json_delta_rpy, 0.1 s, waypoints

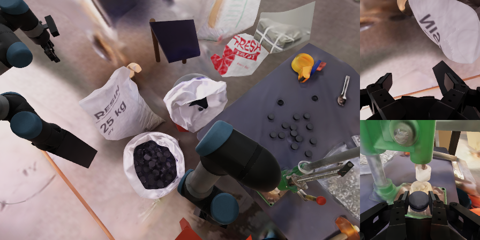R 219 -626 86, -28 -88 -38, -95 30 0, 31. L 337 480 313, 3 1 -100, -66 -75 -2, 85. Camera -63 -306 1219, 32 13 -94, 38 -93 0

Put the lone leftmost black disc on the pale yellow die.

{"right": {"position": {"x": -3.8, "y": -7.8, "z": -2.7}, "rotation": {"roll": -0.1, "pitch": -0.1, "yaw": 0.4}, "grip": 0.00}, "left": {"position": {"x": -0.1, "y": 0.0, "z": -0.1}}}
